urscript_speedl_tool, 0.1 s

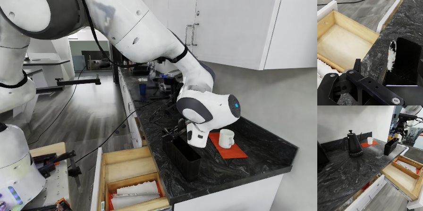R 53 373 606, -47 64 61, 70 -15 70, 87. Camera 724, 0 36 93, 100 -1 0

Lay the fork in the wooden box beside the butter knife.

speedl(in_tool([0.003, -0.001, -0.001, 0.00, 0.00, 0.00]), a=5)
rq_move(0)
